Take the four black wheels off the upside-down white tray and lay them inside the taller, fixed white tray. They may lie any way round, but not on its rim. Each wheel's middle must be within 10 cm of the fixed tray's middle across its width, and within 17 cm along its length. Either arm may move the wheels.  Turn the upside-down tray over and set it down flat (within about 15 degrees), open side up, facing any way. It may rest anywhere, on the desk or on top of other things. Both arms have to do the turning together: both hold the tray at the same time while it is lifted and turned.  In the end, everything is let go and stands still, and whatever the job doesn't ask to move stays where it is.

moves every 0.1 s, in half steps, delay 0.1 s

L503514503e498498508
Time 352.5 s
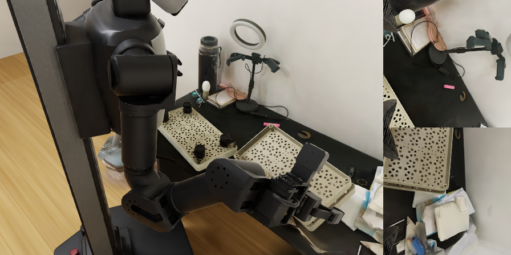C538 R584659385565556551564497423093e476657388 L495664561582557503505499400093e374626512

L509554505499506502500e495492530
L509606497500512506500e491486554
L501644477499516510500e490482564
L487648456498518514500e494480559
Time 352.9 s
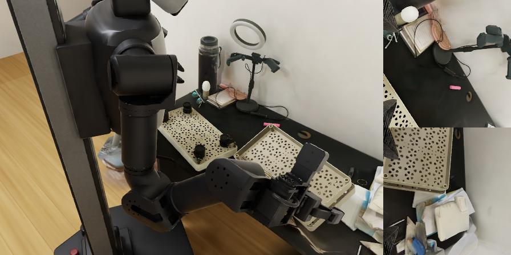C538 R584659385565556551564497423093e476657388 L497676562582558501500501400093e373624518

L480610456496514511500e498486541
L488550473496508505500e498494518
L494514492
hold
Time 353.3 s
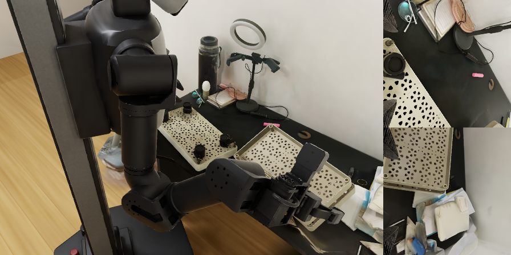C538 R584659385565556551564497423093e477657388 L495694557578562494492500400093e373622525

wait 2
R502500507500498500500e502500501
R507504530500492500500e506500502
R514508561500484500500e512500502
R520510590500476500500e520500504
R520514617498468499500e525500506
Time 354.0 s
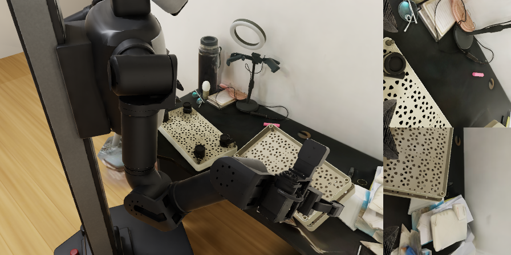C538 R586661393561556556569497428093e478657388 L495694556578562493492499400093e372622525

R516518641498462499500e529498507
R506522661497456501500e532498506
R492526673496452501500e534498506
R474530683496448501500e532498510
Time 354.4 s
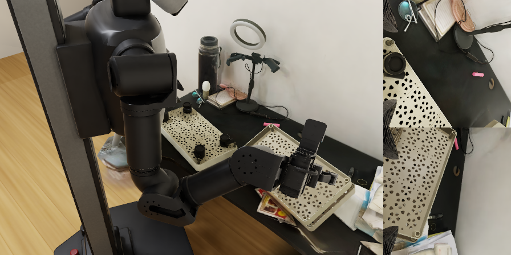C538 R588665422543558569586496449093e483657389 L495694556578562493492500400093e372622525

R455534683493448502500e532496510
R440540678491448501500e532496510
R422544668491446501500e530496512
R408550653491446501500e526496510
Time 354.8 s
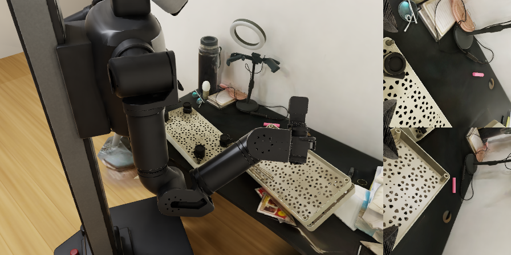C538 R576673462511562578599496489093e490656392 L495694556578562493492500400093e372622525

R399552636489450501500e525496508
R393556615489454501500e521496507
R391556594489456501500e519496506
R396554572489460503500e517496505
